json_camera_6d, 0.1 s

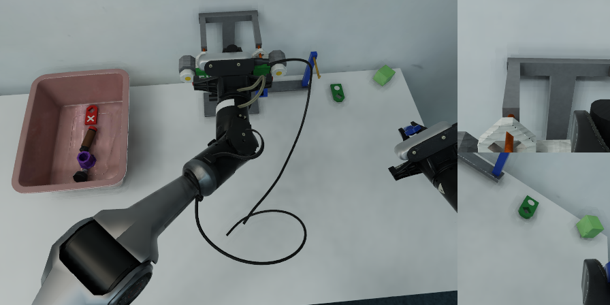R 350 -39 625, -10 -63 77, 80 -51 -31, 18. L 7 -192 642, -1 -86 52, 100 -2 -1, 22. Camera 703, 0 -45 -89
{"right": {"position": [0.350, -0.039, 0.625], "rotation": [-0.590, -0.581, -0.561, 0.801, -0.510, -0.314], "gripper": 0.018}, "left": {"position": [0.007, -0.192, 0.642], "rotation": [-0.017, -0.515, -0.857, 1.000, -0.021, -0.007], "gripper": 0.022}}

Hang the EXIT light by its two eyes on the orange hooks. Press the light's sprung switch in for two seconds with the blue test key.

{"right": {"position": [0.350, -0.039, 0.625], "rotation": [-0.590, -0.581, -0.561, 0.800, -0.510, -0.314], "gripper": 0.002}, "left": {"position": [0.007, -0.193, 0.644], "rotation": [-0.009, -0.514, -0.858, 1.000, -0.017, 0.000], "gripper": 0.000}}
